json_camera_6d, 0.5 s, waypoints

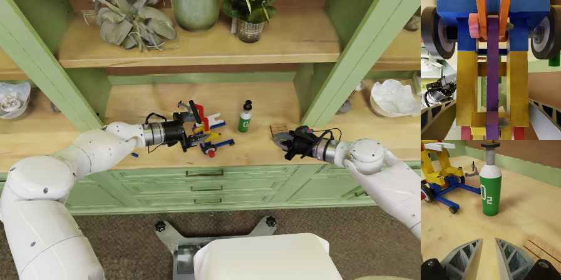R 247 -4 862, -68 -21 70, 62 -68 39, 18. L -22 -51 835, 91 -15 39, -34 -82 47, 71. Camera 809, 0 -50 -87
{"right": {"position": [0.247, -0.004, 0.862], "rotation": [-0.392, -0.701, -0.596, 0.619, -0.680, 0.393], "gripper": 0.018}, "left": {"position": [-0.022, -0.051, 0.835], "rotation": [-0.250, 0.559, 0.791, -0.336, -0.816, 0.470], "gripper": 0.071}}

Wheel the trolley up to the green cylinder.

{"right": {"position": [0.247, -0.004, 0.862], "rotation": [-0.392, -0.702, -0.595, 0.620, -0.679, 0.393], "gripper": 0.018}, "left": {"position": [-0.020, -0.055, 0.833], "rotation": [-0.243, 0.555, 0.796, -0.336, -0.818, 0.468], "gripper": 0.030}}
